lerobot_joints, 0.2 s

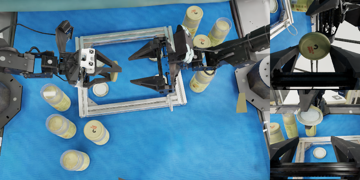R joints -2 -2 53 -4 -43 3, 6 -20 196, -1 99 -15, 100 1 1, 62. L joints -1 -14 49 3 -16 -92, -10 37 216, -2 -94 -33, -1 -33 94, 52. Camera -255 -12 784, 32 -1 -95, -6 -100 -1
{"right_j1.pos": -1.8, "right_j2.pos": -2.0, "right_j3.pos": 52.9, "right_j4.pos": -3.6, "right_j5.pos": -42.8, "right_j6.pos": 2.5, "right_grip.pos": 98, "left_j1.pos": -0.8, "left_j2.pos": -13.7, "left_j3.pos": 48.7, "left_j4.pos": 2.6, "left_j5.pos": -16.0, "left_j6.pos": -92.3, "left_grip.pos": 83}

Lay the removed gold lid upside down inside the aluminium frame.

{"right_j1.pos": -0.6, "right_j2.pos": -6.1, "right_j3.pos": 57.7, "right_j4.pos": -1.6, "right_j5.pos": -47.6, "right_j6.pos": 1.7, "right_grip.pos": 100, "left_j1.pos": -0.4, "left_j2.pos": -9.4, "left_j3.pos": 49.7, "left_j4.pos": 1.2, "left_j5.pos": -28.3, "left_j6.pos": -90.8, "left_grip.pos": 64}
